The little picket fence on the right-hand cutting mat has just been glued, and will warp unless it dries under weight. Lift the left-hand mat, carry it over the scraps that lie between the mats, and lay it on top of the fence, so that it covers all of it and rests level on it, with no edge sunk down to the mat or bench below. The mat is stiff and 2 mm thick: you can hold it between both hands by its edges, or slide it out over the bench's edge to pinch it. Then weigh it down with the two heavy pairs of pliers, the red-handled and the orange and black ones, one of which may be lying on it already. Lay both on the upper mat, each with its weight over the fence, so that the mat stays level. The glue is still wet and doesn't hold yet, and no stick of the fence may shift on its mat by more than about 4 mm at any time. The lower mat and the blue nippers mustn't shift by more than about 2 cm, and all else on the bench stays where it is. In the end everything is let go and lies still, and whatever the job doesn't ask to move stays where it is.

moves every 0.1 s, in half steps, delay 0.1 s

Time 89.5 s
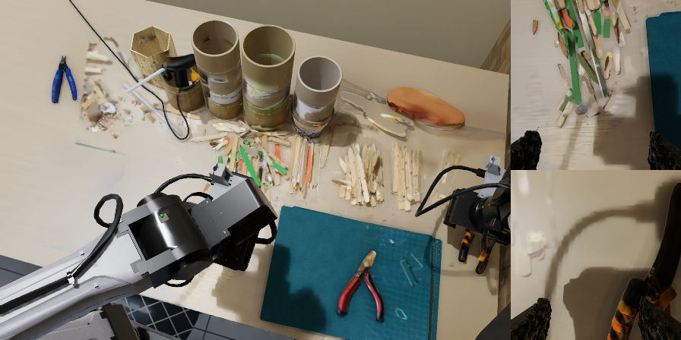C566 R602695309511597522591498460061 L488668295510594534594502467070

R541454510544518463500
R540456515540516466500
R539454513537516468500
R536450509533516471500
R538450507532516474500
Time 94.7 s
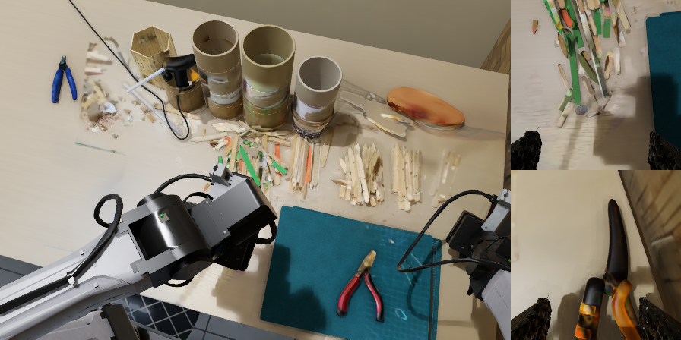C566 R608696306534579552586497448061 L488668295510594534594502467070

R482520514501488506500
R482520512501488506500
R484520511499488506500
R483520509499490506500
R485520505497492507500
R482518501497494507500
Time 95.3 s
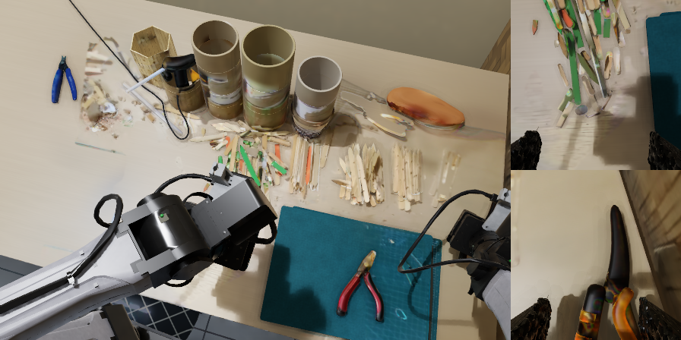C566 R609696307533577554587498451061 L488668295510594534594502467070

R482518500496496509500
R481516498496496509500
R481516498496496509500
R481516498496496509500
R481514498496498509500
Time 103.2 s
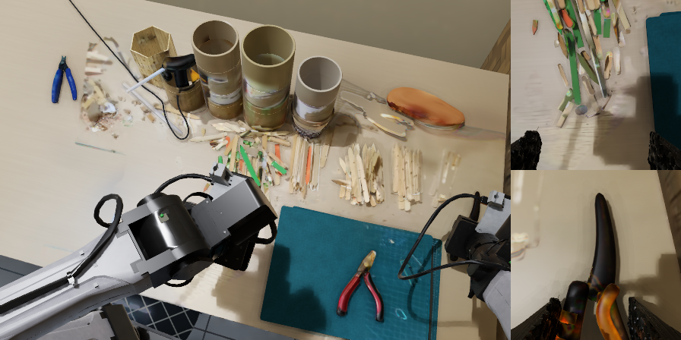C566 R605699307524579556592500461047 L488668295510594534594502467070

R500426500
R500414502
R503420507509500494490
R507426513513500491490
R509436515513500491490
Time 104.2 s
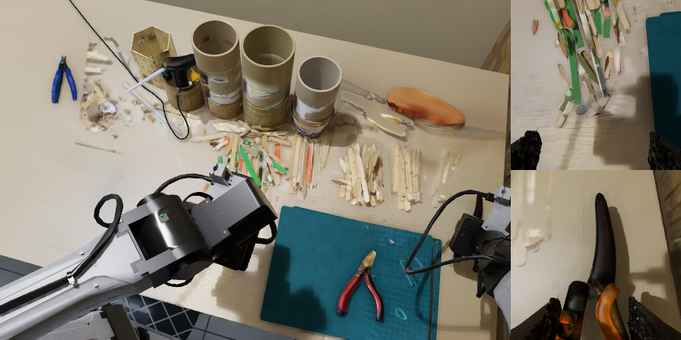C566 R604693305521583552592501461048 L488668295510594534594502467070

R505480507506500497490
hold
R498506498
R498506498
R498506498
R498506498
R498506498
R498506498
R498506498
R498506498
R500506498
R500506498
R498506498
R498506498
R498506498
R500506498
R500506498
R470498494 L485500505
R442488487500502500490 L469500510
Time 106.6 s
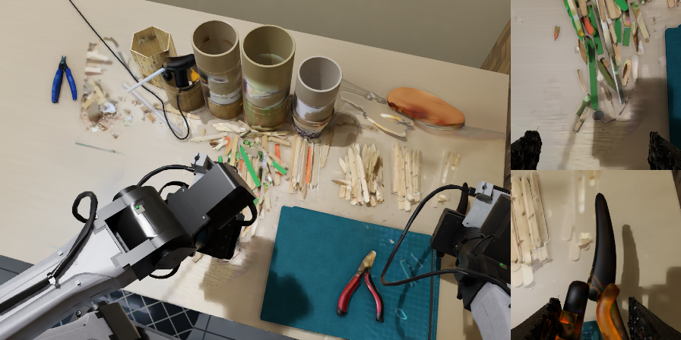C566 R591685306522579557593501462048 L482667300509593536596502471070

R446492474496516501490 L473508495496510501500
R443496470496518499490 L471508496496508501500
R426496465496518499490 L465508499496508501500
R445494470498516498490 L475508495496508499500
R452494471498518498490 L486508491496510499500
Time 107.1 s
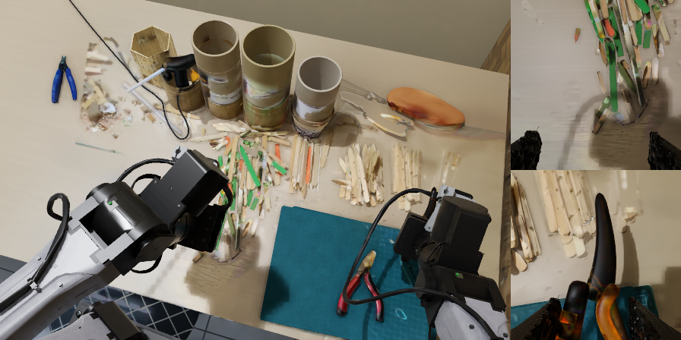C566 R575683303522580556592502461048 L475666302509593536596502471070

R449496469497520496490 L495510487496510499500
R432500466497520496490 L499508486496508499500
R449498469497518496490 L499508486498506498500
R459498467497522496490 L498508488
R459498465497522494490 L498508488
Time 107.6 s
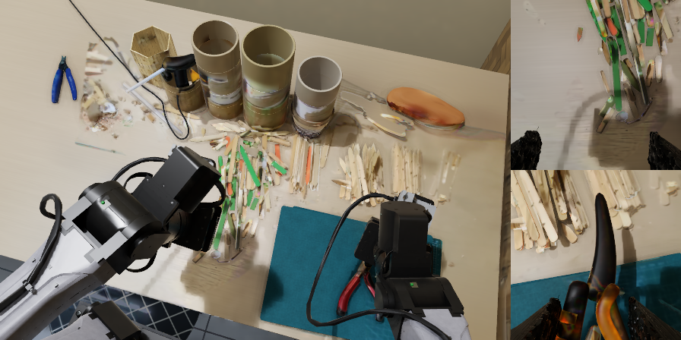C566 R560683300523580555591503458048 L474667302509593535595502469070

R440496465497522494490 L500504492
R455494470499518494490 L501502496
R462494473501520494490
R461494477502522491490
R445496478502520491490
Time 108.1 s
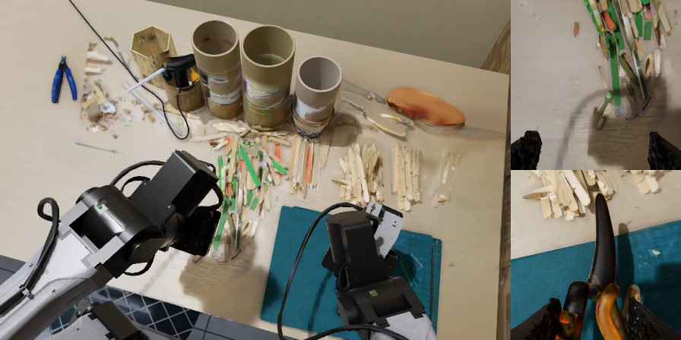C566 R546684296524581553589504454048 L474667301511593534594501467070

R460496483500518492490
R484508491500518490490
R499518494502518489490
R499526494502514487490
R502528498502510489490
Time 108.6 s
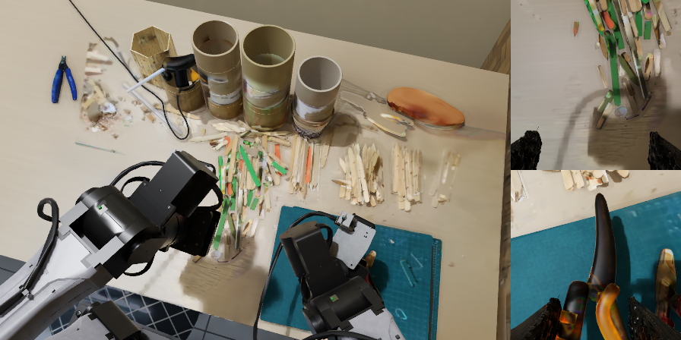C566 R537687293526582552587504451048 L474667301511593534594501467070

R510526500504510489490
R518520499504510487490
R520518496502508487490
R518518497502506487490
R518518497502506487490
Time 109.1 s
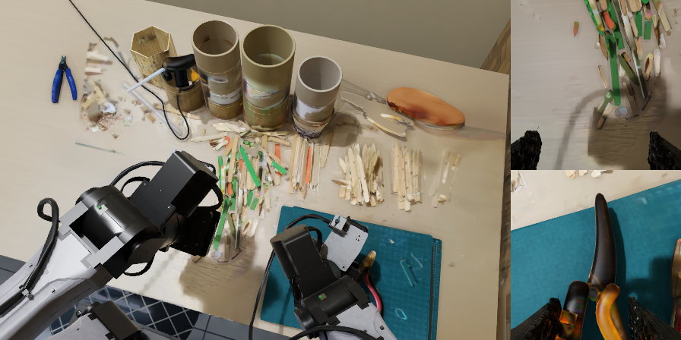C566 R535692293526582551586505449048 L474667301511593534594501467070

R517520495502506487490
R517518495502506487490
R517514495501504485490
R517512495499504486490
R517512495499504486490
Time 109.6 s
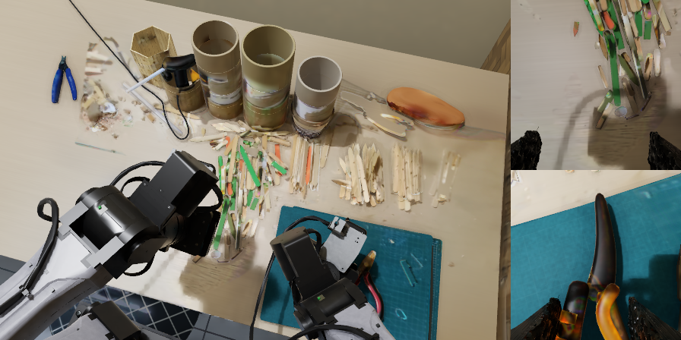C566 R535694293526581552586505449048 L474667301511593534594501467070

R517512495499504486490
R517512493499504486490
R519512492499504486490
R519512492499504486490
R519510492499504486490
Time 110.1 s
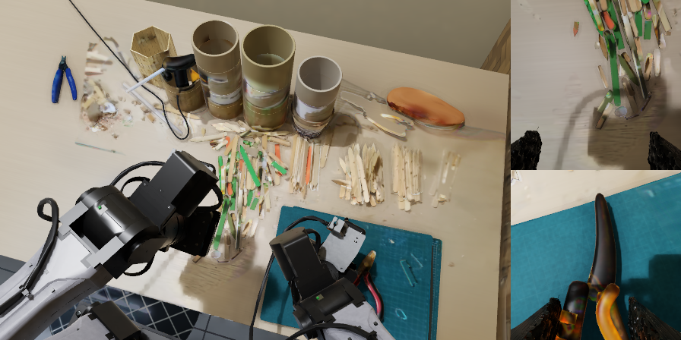C566 R535695293526581552586506449048 L474667301511593534594501467070

R519508492499504486490
R519508492499504486490
R518508490497504486490
R518508490497504486490
R517506491498504488490
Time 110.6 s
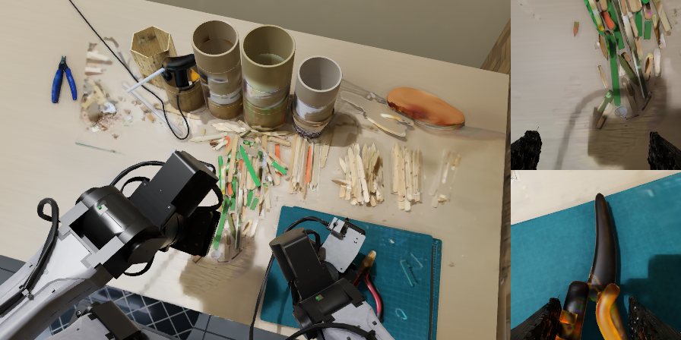C566 R535696294527581552586505449048 L474667301511593534594501467070

R515504491498504490490
R511502494499504494490
R507502495
R503502495
R503502493
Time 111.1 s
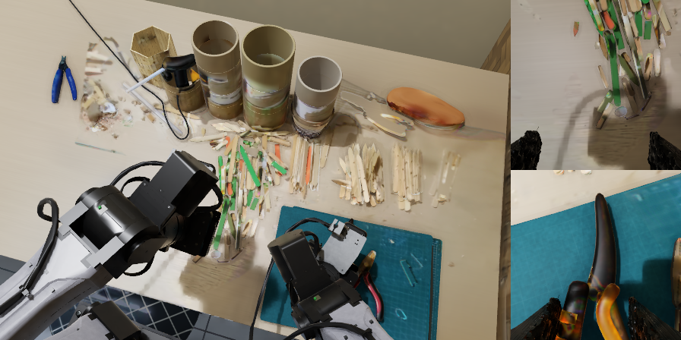C566 R537696293531579552585501447048 L474667301511593534594501467070

R501502496
hold
hold
hold
R498500500500498500514
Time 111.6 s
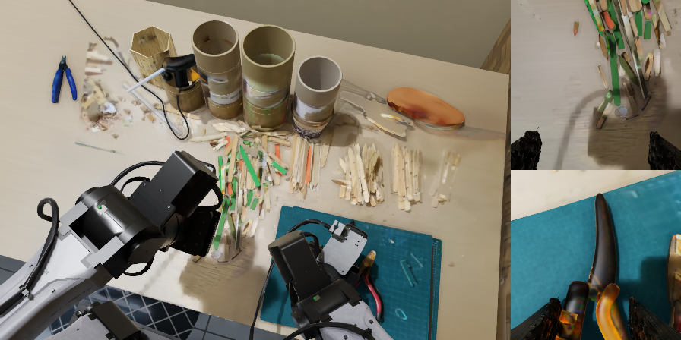C566 R537696292532580551585500447048 L474667301511593534594501467070

R498500500500498500514
R498500500500498500513
R498498500
R498476500
R498454500
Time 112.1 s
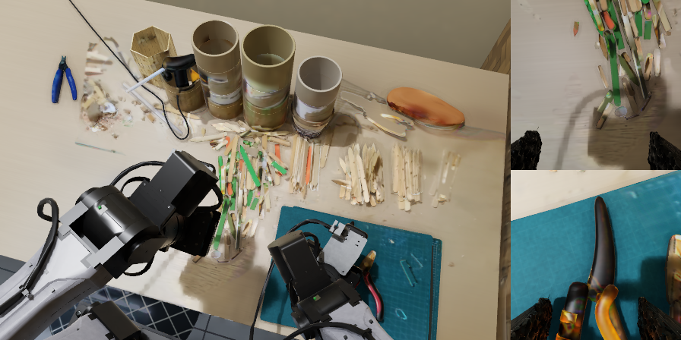C566 R537696292533580551585500447060 L474667301511593534594501467070

R502418500
R505386505
R522374498
R540382486
R556406473493500497500
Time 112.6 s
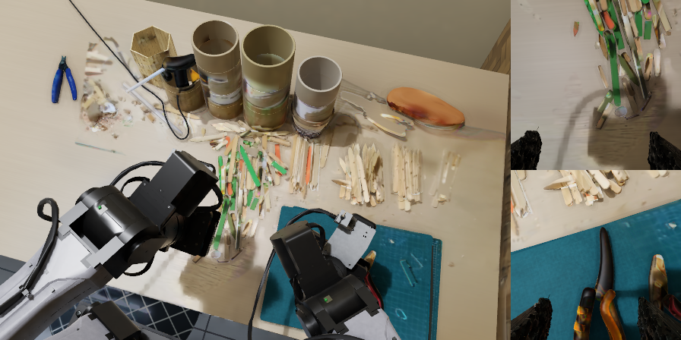C566 R538681293531578554585503447060 L474667301511593534594501467070

R557422471491498498500
R536452477492496500500
R515472485492494502500
R498486492494492503500
R496486499497494507500
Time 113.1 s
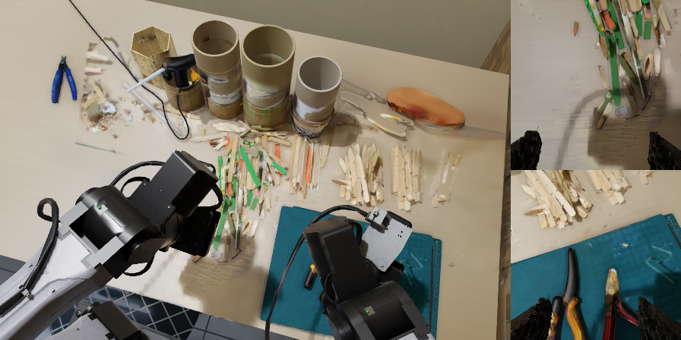C566 R546670290535578552583499445060 L474667301511593534594501467070

R494484501499494506500
R494484503500496508500
R495484505501496506500
R496486503503498506500
R498492500
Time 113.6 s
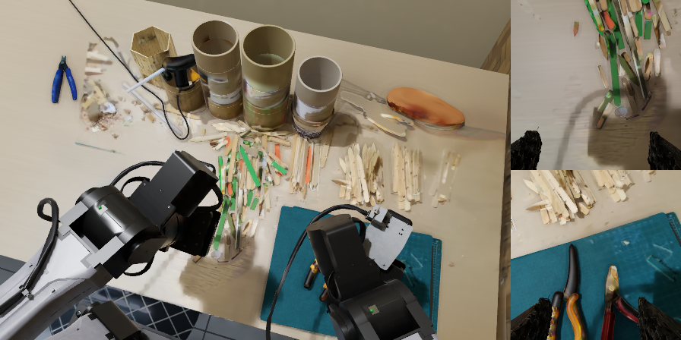C566 R546669289532580551585499447060 L474667301511593534594501467070

hold
hold
hold
hold
hold
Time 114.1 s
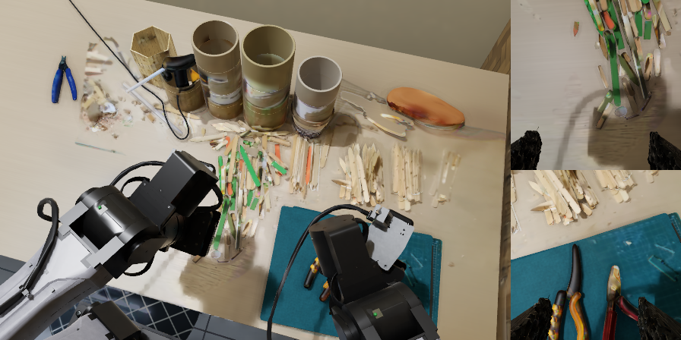C566 R546668289531580552585501448060 L474667301511593534594501467070

hold
hold
hold
hold
hold
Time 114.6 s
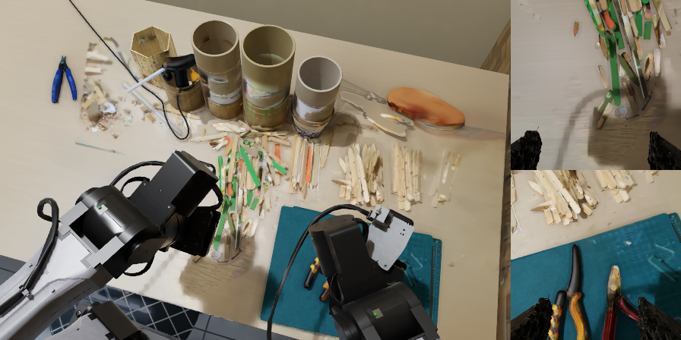C566 R546668289531580552585501448060 L474667301511593534594501467070

hold
hold
hold
hold
hold
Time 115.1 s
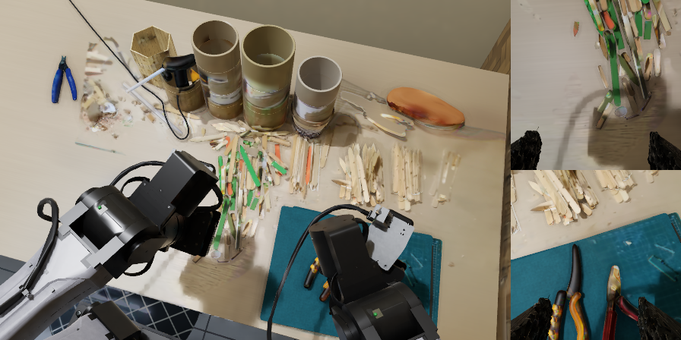C566 R546668289531580552585501448060 L474667301511593534594501467070

done
